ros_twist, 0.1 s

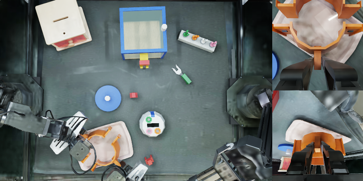R -237 59 67, 42 49 -77, -75 66 0, 12. L -129 188 75, -27 -32 -91, -78 63 1, 12. Camera 0 -2 870, 5 0 -100, 1 -100 0

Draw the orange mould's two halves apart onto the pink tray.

right_twist: {linear: {x: 0.002, y: 0.002, z: 0.005}, angular: {x: 0.00, y: 0.00, z: 0.00}}
right_gripper: {position: 0.000}
left_twist: {linear: {x: 0.000, y: 0.000, z: 0.000}, angular: {x: -0.02, y: 0.02, z: 0.00}}
left_gripper: {position: 0.000}
